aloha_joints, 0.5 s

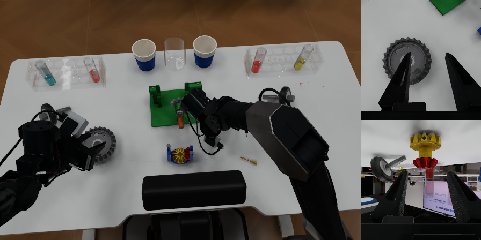R joints 41 128 -87 33 -50 -108, 401 -162 61, 60 -48 -64, 63 78 0, 50. L joints -12 79 -33 -6 -18 15, 286 223 139, 63 -44 -64, -57 -82 0, 42. Camera -31 16 819, 47 -2 -88, -7 -100 -1
[-0.209, 1.375, -0.573, -0.109, -0.310, 0.256, 0.45, 0.709, 2.232, -1.522, 0.577, -0.881, -1.879, 0.53]

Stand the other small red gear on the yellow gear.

[-0.207, 1.374, -0.572, -0.110, -0.310, 0.256, 0.43, 0.657, 2.256, -1.477, 0.458, -0.860, -1.941, 0.53]
